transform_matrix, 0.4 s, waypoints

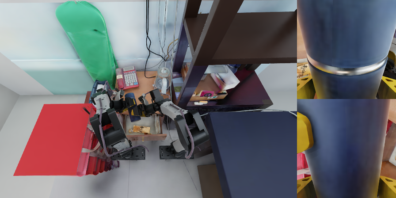R 218 101 475, -13 88 -45, 24 -42 -88, 65. L 271 136 487, 26 -74 -62, 6 -63 78, 66. Camera -95 24 1236, 48 0 -88, -1 -100 0
right matrix: 0.963 0.239 -0.127 0.218 0.220 -0.416 0.882 0.101 0.158 -0.877 -0.453 0.475; gripper: 0.065
left matrix: 0.963 0.057 0.262 0.271 0.239 -0.628 -0.741 0.136 0.123 0.776 -0.618 0.487; gripper: 0.066

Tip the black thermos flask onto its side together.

right matrix: 0.974 0.113 -0.197 0.212 0.226 -0.417 0.880 0.105 0.017 -0.902 -0.432 0.479; gripper: 0.054
left matrix: 0.963 0.173 0.209 0.270 0.269 -0.516 -0.813 0.122 -0.032 0.839 -0.543 0.491; gripper: 0.056
